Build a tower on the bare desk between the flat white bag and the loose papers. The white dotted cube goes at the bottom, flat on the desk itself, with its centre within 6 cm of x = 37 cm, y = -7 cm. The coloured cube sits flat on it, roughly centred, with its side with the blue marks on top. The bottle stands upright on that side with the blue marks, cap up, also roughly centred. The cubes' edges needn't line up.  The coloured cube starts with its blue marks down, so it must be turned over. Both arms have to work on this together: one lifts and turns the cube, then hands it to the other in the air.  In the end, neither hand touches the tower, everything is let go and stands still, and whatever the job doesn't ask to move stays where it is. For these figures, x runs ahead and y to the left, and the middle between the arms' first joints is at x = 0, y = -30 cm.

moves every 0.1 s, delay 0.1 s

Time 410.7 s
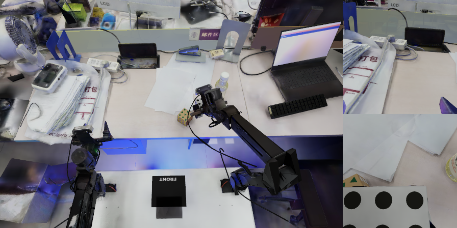C561 R531707371477576561594499535056 L415699346494507600599491506088

R433502508502490501490
R432502509502489501490
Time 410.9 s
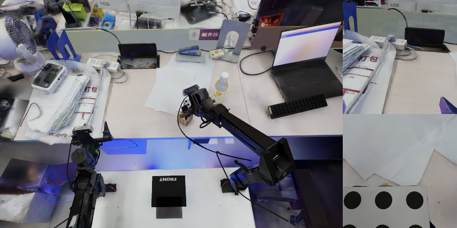C561 R518708371472576559590499543056 L415699346494507600599491506088

R432502509501489502490
R432502509501489502490
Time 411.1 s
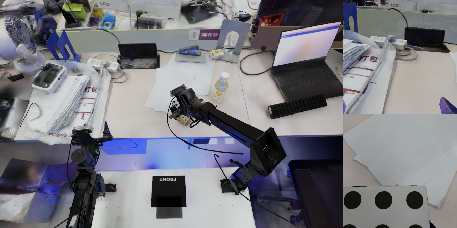C561 R505709372467575557586499551056 L415699346494507600599491506088

R432504509501489502490
R431506508501488501490
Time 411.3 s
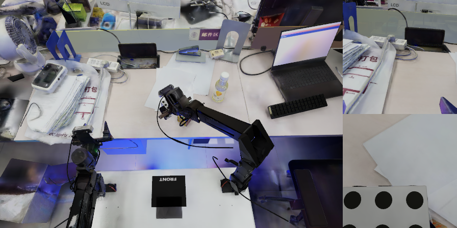C561 R492710373463575554582499557056 L415699346494507600599491506088

R431508507501488501490
R432509506501487501490
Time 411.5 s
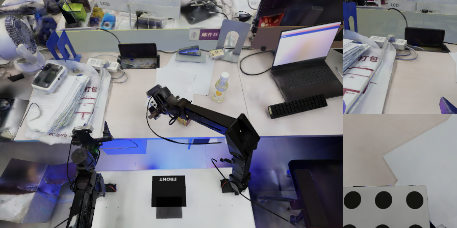C561 R479712375458575552577499563056 L415699346494507600599491506088

R433512506500487501490
R435515506500487500490
